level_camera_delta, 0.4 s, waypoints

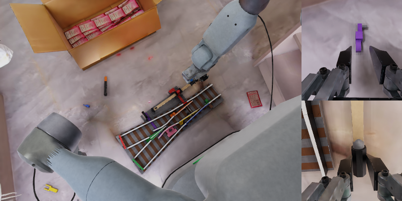R 237 1038 381, 13 99 7, -58 2 81, 20. L -506 1034 9, -70 71 6, 8 0 100, 25. Camera 1089, 0 97 25, 100 0 0

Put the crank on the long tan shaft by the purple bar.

R492500498502499500480 L500501501500500500501
